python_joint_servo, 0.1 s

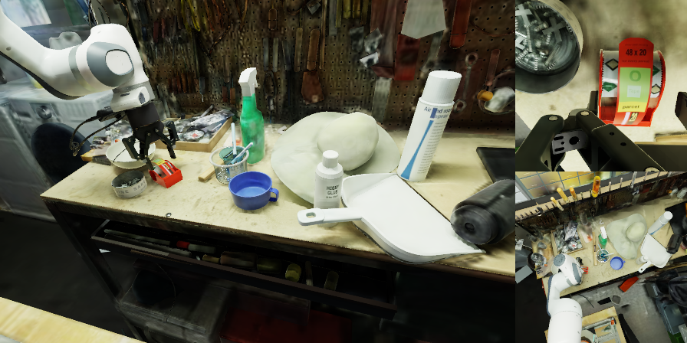R joints -34 14 23 -126 -23 134 117, 516 -137 54, -8 -17 -98, 92 -40 0, 70. Camera -13 -599 425, 79 27 -55, 28 -96 -8
arm.servo_j([-0.596, 0.247, 0.400, -2.204, -0.398, 2.337, 2.040])
arm.gripper.move(0.070)

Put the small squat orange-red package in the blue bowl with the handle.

arm.servo_j([-0.594, 0.255, 0.395, -2.224, -0.417, 2.365, 2.055])
